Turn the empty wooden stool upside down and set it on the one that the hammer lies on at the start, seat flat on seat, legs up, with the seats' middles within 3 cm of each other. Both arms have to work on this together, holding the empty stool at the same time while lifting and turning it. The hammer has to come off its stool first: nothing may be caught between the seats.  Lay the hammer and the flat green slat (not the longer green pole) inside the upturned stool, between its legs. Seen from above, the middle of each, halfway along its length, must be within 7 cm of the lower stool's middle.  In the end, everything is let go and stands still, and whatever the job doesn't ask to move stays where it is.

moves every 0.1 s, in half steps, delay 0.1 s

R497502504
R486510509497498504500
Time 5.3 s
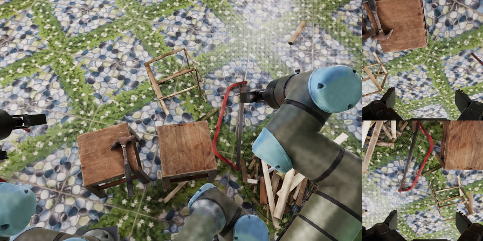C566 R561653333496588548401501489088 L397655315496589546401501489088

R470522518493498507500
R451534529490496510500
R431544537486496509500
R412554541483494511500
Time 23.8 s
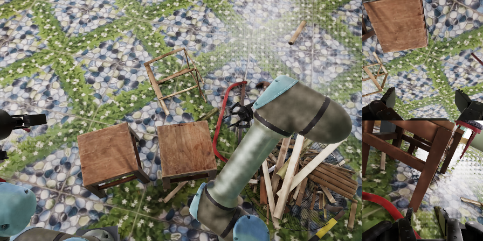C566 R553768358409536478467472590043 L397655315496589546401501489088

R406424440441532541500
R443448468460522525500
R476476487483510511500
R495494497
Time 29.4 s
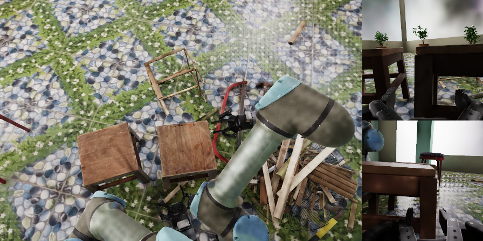C566 R540757350402512486486494599043 L490758282467505594594506533088

hold
R488500500500500500524 L496500507500498500480
R478502500500500500525 L495500513500500500480
R467504500500500500524 L494500517500500500482
R471502500500500500512 L495500515
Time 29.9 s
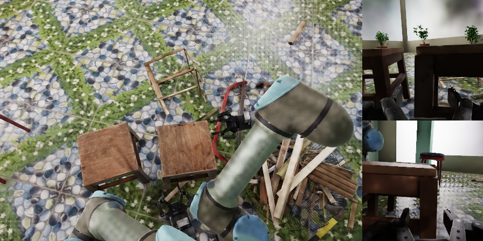C566 R538758349402512486486495599061 L490758284467505594594506533069

R482500500 L494500517
R494498501 L494500521
L494500521
R492498500 L494500519
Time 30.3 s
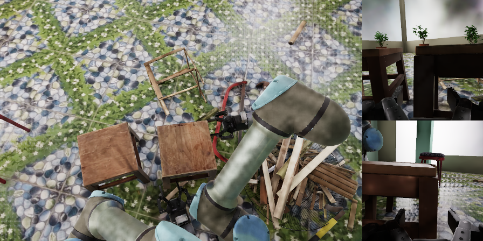C566 R535758349402512486486495599068 L489758287467505594594507533068

R486500499 L494500517
R482502498 L495500515
R484502499 L495500515
R486500499 L495500513
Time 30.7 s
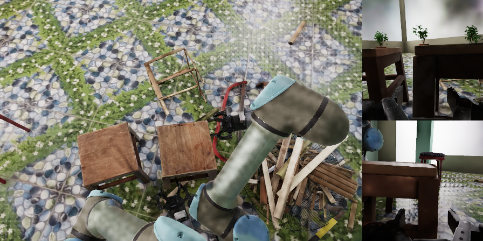C566 R533758349402512486486495599068 L488758290467505594594507533068

R486500499 L495500513
R488500500 L496500509
R488502500 L498500510
R490500500 L498500508
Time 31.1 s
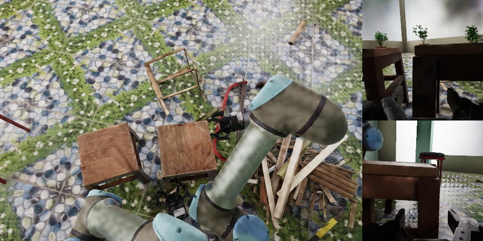C566 R531758349402512486486495599068 L487758292467505594594507533068

R492500498 L498500510
R494500499 L497500505
R494500499 L497500505
R494500501 L497500505
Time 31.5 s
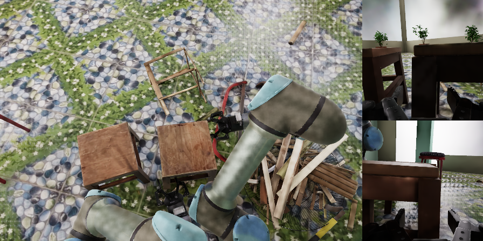C566 R530758348402512486486495599068 L487758294467505594594506533068

R492500500 L499500506
R494500501 L499500506
R494500499 L499500504
R496500499 L499500506
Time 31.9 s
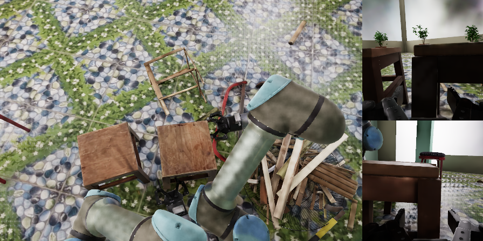C566 R528759348402512486486495599068 L486758295467505594594506533068

R494500501 L497500505
R494500501 L497500505
R494500501 L497500504
R494500499 L499500504
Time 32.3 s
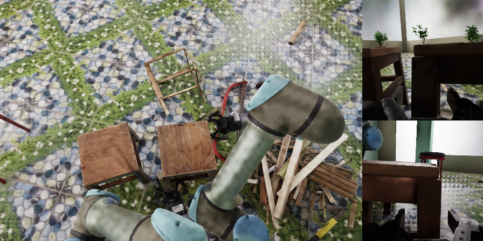C566 R528759348402512486486495599068 L486758296467505594594506533068

R494500499 L499500506
R494500499 L499500506
L499500504
R496500501 L498500502
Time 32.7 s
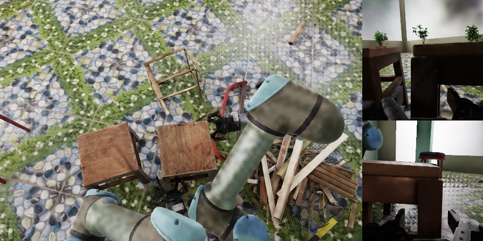C566 R527759348402512486486495599068 L486758296467505594594506533068

hold
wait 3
R500500500500500500460 L500500500500500500460
R500500500500500500460 L500500500500500500460
R500500500500500500460 L500500500500500500460
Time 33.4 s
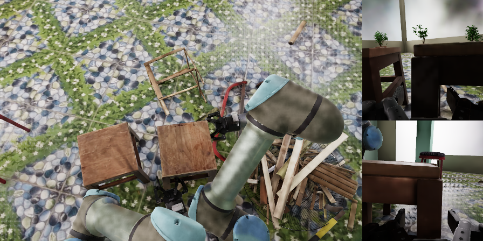C566 R526759348402512486486495599060 L485758297467505594594506533058

R500500500500500500460 L500500500500500500460
R500500500500500500463 L500500500500500500462
R501500496500498500469 L500500500500500500461
R501500496500498500469 L500500500500500500461
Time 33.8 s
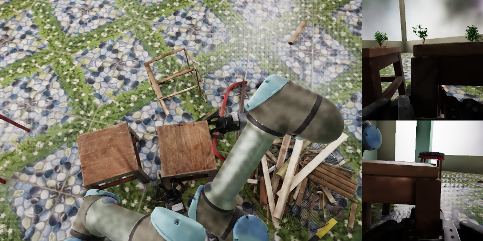C566 R526759349402512487486494599031 L485758296467505594594506533039

R501500496500498500469
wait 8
R498494498498502500490 L495490503498502502490
R496490497496504501490 L491480506496504501490
R494484499494504501490 L486470509494504501490
R494484499491504502490 L488470508494504501490
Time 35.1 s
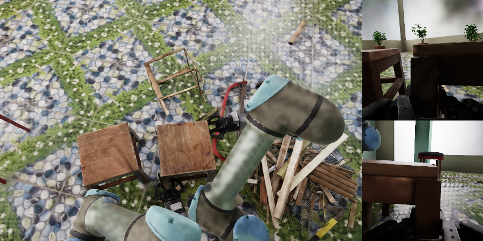C566 R526757348401512488488496599032 L484756297468507595595508531039

R494484499492504500490 L488470508494504501490
R493484496492504500490 L486472507494504501490
R494484499492504500490 L489472506492504498490
R492484498492502500490 L489470506490504498490
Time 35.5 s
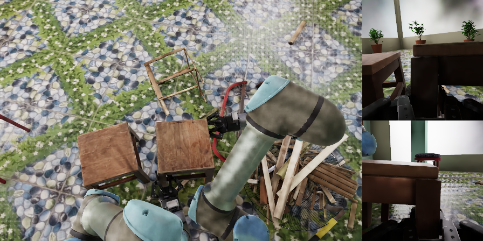C566 R525755348401511490490500599032 L482751299470510595595509529039

R492484498490502500490 L489470506490504498490
R492484498490502498490 L489470506490504500490
R492484498490502498490 L491470504490502498490
R492484500490502498490 L491470504490500498490
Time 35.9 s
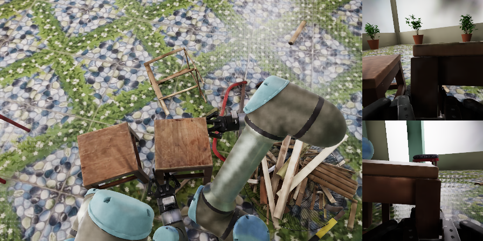C566 R524752348401511491491506599032 L480746300472516595596510526039

R489484502490502498490 L491470504490500498490
R490486500488502500490 L489470506490500498490
R490486500488500498490 L489470506488500498490
R490486500486498497490 L491470504487500495490
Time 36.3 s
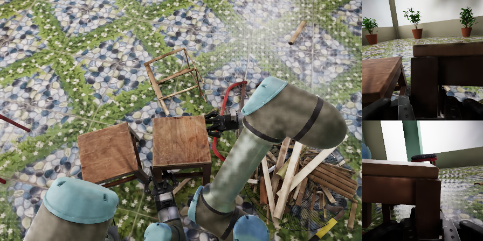C566 R522750348401512491493513599032 L478740300473523594596511525039

R490484500487498495490 L491470504486500497490
R490484500486498497490 L491470504487500495490
R492484500486500497490 L491468504486498497490
R490486498486498497490 L489468502487498495490
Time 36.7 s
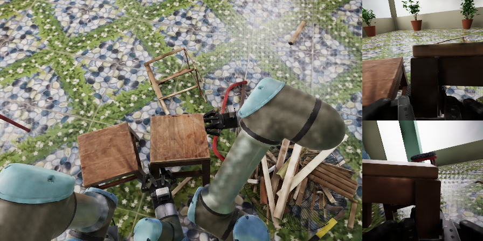C566 R520747348401513489492522597032 L476735301473531591596511524039

R490486500487498495490 L491468502487498495490
R490486500487498495490 L489470502487498495490
R490486500485498495490 L491470504485496495490
R492486500485496495490 L491470502483496494490
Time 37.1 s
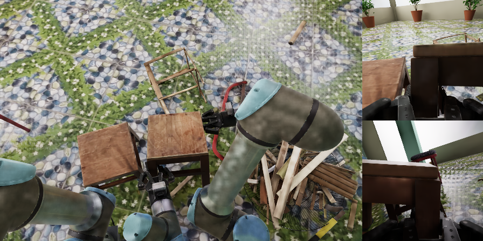C566 R518745348402514487492530595032 L474729302473540588596510525039

R490484500485496493490 L491470504483496493490
R490484500485496493490 L491470502485496493490
R492484500485498493490 L491470502485496493490
R490486498483496494490 L491468502483496494490
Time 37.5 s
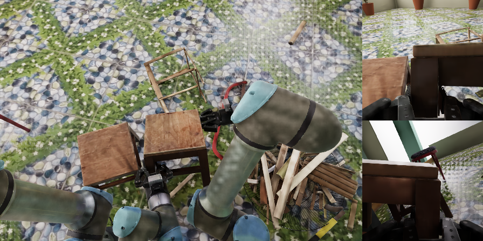C566 R517742348403517483491540591032 L473724302473549583596509526039

R492486500483496494490 L491468504483496493490
R490486500483496493490 L491470502483496493490
R492484500483496493490 L491470502483496493490
R492484498484496491490 L491470502481496492490
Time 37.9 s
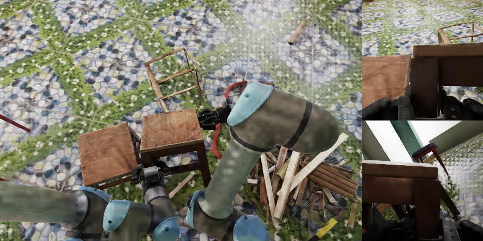C566 R514739347404519478491552585032 L471718303474560576596508527039

R492484498483496493490 L491468504481494492490
R490484498483496493490 L491470502483494493490
R490484500483496493490 L491470504483496493490
R490484498484496491490 L489470504482496490490
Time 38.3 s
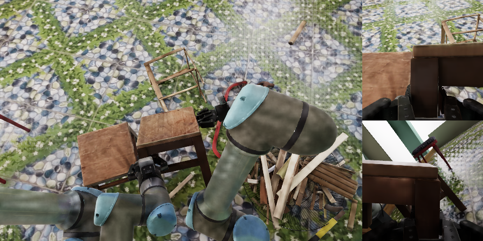C566 R513737346406521473491561579032 L469713303474569567595506530039

R490484498484496491490 L489470504482496490490
R491484496484496491490 L489468502482496490490
R493484496481496492490 L489470504482496490490
R493484496482496490490 L489470506482496490490
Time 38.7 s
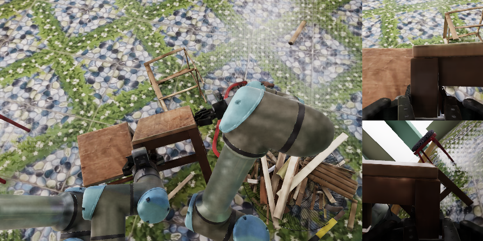C566 R511734345408523468493570571032 L467708304477578558595504531039

R490482498482496490490 L489470506482494490490
R491484496482496490490 L487470503482496490490
R491482494482496490490 L485470503482496490490
R491482494482496490490 L485470505482496490490
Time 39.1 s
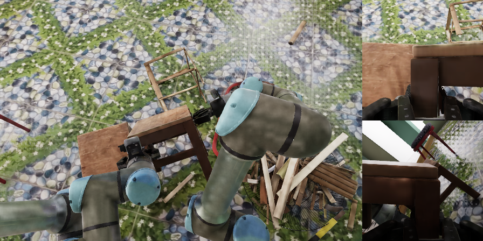C566 R509732344410524463495578563032 L465703305480585549594503534039

R491482496482496490490 L485470505482496490490
R491482496482496490490 L485472505480496490490
R491484494482498490490 L483474505480496490490
R491482494482498490490 L482474507480496490490
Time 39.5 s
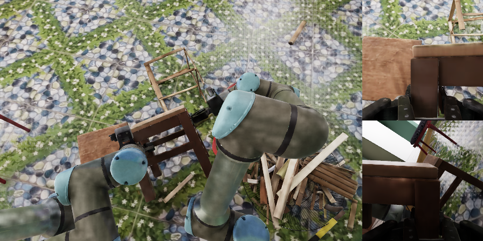C566 R507728342413525457499586551032 L462698306485592536593501536039

R489482494482498490490 L480474506480496490490
R489482494482496488490 L482474507482496490490
R489482492482496488490 L481474504480496490490
R489482492482496488490 L481476504480498490490
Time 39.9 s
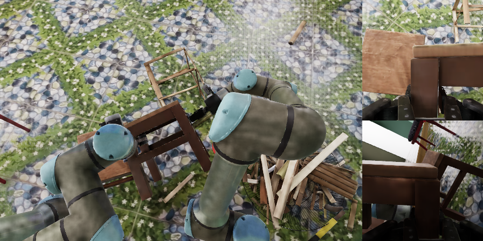C566 R505726341415525453504591542032 L459694307490596525593500538039

R490482490480498490490 L478476506478498487490
R489482492482498490490 L478478506480498490490
R489482492480498490490 L478478506480496490490
R487482491480496488490 L476478505480496490490
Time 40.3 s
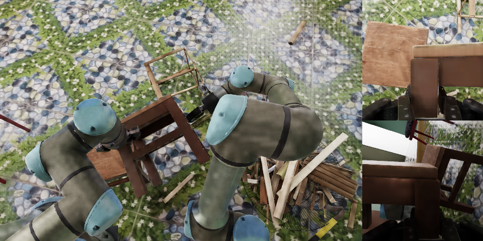C566 R503722339418524448509595530032 L455690308497599512592498540039

R486482489478498487490 L474480505478496487490
R488486489482498490490 L476482505482498490490
R488486489482498490490 L476484505482498490490
R488486489480498488490 L474484505480498490490
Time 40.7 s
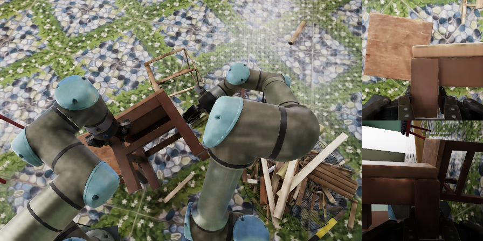C566 R500719336421523443516597516032 L451686309504600498591497542039

R484484489478498487490 L470486506476498487490
R487486491482498490490 L476486505480498488490
R487488491482498490490 L474490505482498488490
R486490489480498490490 L474490505480498490490
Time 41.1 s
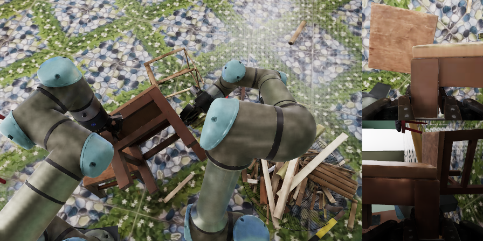C566 R498717334424521439523597504032 L446684310512598485590496544039

R482490486478498487490 L468490506478498489490
R486490489482498490490 L474492505482498490490
R486492489482498490490 L473496505482498490490
R484492489480498490490 L473496505480498490490
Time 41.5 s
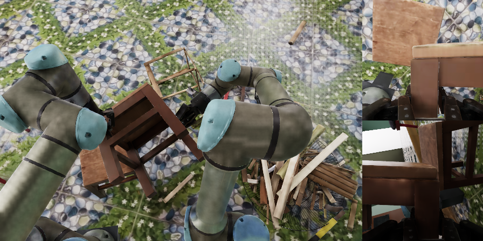C566 R495715331426518436529595493032 L442683311518595474589496545039

R480492486478498487490 L468496506478498489490
R484492489480500488490 L473498505482498490490
R484494491482500490490 L473500505482498490490
R482494490480500490490 L470502506480498490490
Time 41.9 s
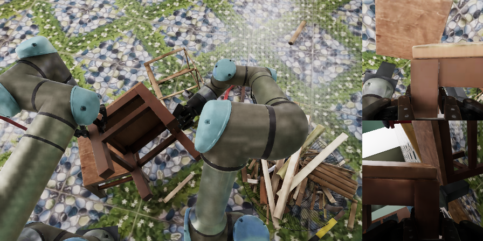C566 R492713329427515433536591482032 L437683312524589463588496547039

R480494488480500490490 L468504506478498489490
R482494488480500490490 L471504504480500490490
R482496488480500490490 L471506504482500490490
R480498488480500490490 L469508504482500490490
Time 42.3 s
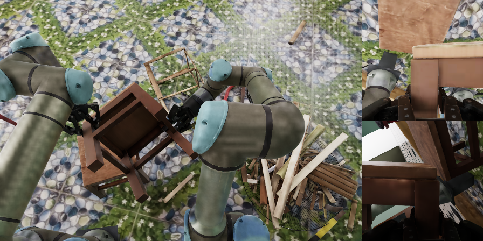C566 R489712326429511431542586471032 L431684313530582451588496548039

R480498490480500490490 L469508504482498490490
R480498488480500490490 L469508504480498490490
R480498488480500490490 L471510502482500490490
R480500490482500490490 L471512504482500490490
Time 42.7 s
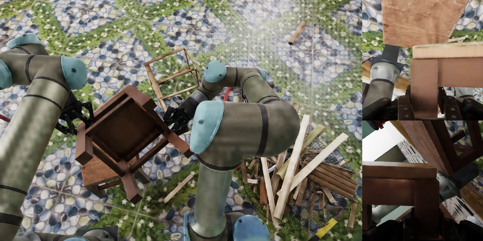C566 R485712324430507429548578460032 L426685313536573442587496549039

R480500488482500490490 L471512502482500490490
R480500490482500490490 L473512505482500490490
R482500488482500490490 L473512503484500491490
R482502490482500490490 L473514503484500491490
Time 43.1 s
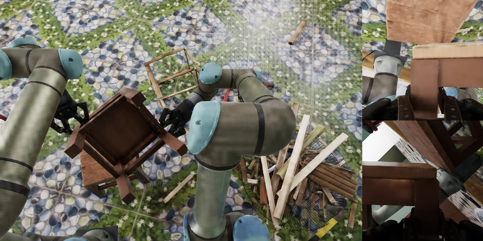C566 R482712321430504429553570452032 L421688314540564434587496550039

R482500490482502490490 L473516503484500491490
R482502490482502490490 L473516503482500490490
R482502490483502493490 L475516503484502491490
R480504490483502493490 L475518503484502491490
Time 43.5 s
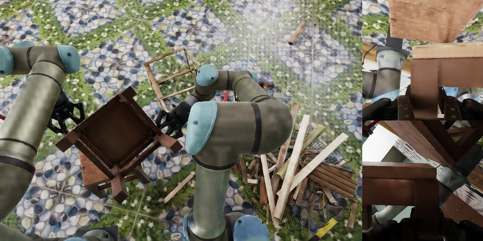C566 R478712319430500429557560444032 L416691314544552427587496550039

R482502490484502491490 L475518501486502491490
R480502490484502491490 L475518501484500491490
R482502490484502491490 L475518501486500491490
R482504490485502493490 L475520503484502491490
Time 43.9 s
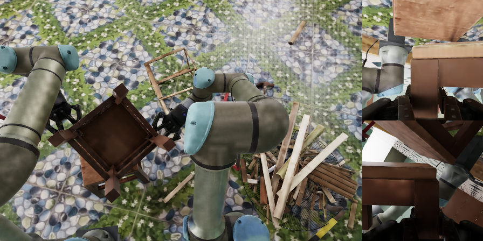C566 R475712317429497430559551438032 L411695315547542422587496550039

R482504490484502491490 L477520502486502491490
R481504492486502491490 L477520502485502493490
R481504492484502491490 L475520501485502493490
R481504492485502493490 L477522502485502493490
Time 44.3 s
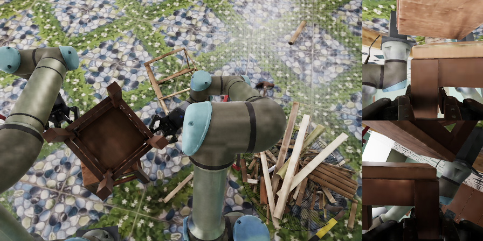C566 R472712315428495430561543434032 L408698315548533419587496549039

R481506492485502493490 L477522502486502491490
R481506492485502493490 L478522500487502491490
R481506492486504491490 L477522502487504491490
R479506492486504491490 L478522500487504493490
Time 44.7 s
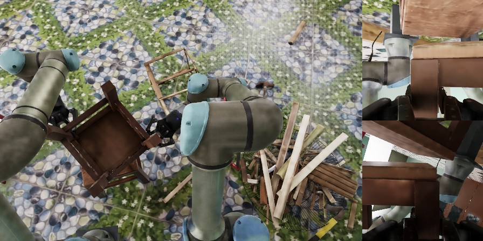C566 R468713314427491432562533429032 L403703315548522415587496549039

R481506492486504491490 L477522502485504493490
R481504494487502493490 L478522500487502493490
R483506494487502493490 L480522500487502491490
R483506493489502494490 L482520500489502494490
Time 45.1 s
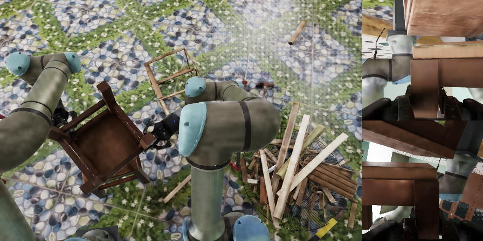C566 R465714312426490434563524426032 L400707315548514413588496548039

R485506493491504494490 L484518501491502494490
R485506495491502494490 L485516501493502494490
R487504495493502494490 L486516499493502494490
R488502498493502494490 L488512500493502496490
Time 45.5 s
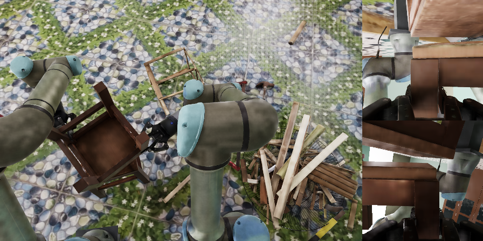C566 R463715311425489435563518424032 L397711316547508412588495547039

R490504498495502497490 L490510500495502497490
R490502500495502497490 L490510500495502497490
R490504498 L492510500495502497490
R492504498495502497490 L492508500495502497490
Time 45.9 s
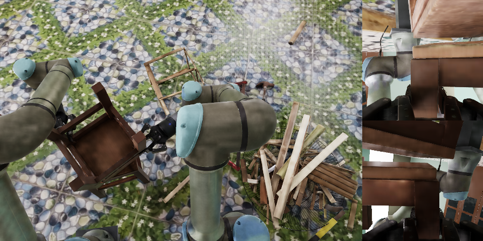C566 R461716310424488436562514423032 L395713315546503411589494546039

R492504498 L492508500
R494504499496502497490 L494506501496502497490
R494502499496502497490 L494506499
R494502499 L494506501496502497490
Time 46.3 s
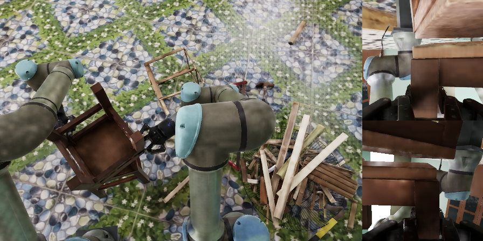C566 R460716310423488437562511422032 L394714316546501411589494546039

R494502501496502497490 L494504499
R494502501 L494504501
R496502501 L496502499496500499490
R496502499 L496504499
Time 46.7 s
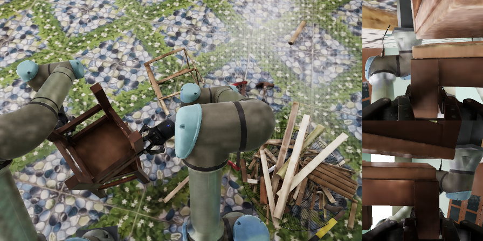C566 R459716309423488438562509422032 L393715316545499411589494545039

R496502499498502498490 L496502499
R496502499 L496502501498502498490
R496500501 L496504501
R496500501498500500490 L496502499
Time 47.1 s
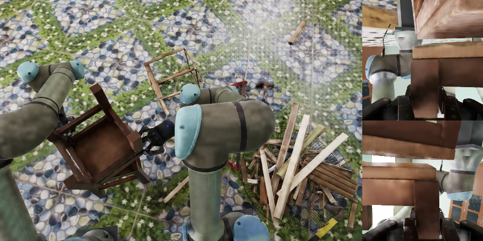C566 R458717309422488438561508421032 L393716316545497411589494545039

L496502499
R496502501 L496502499498500500490
R496502501498502500490 L496504499
R496502501 L496504501496500497490
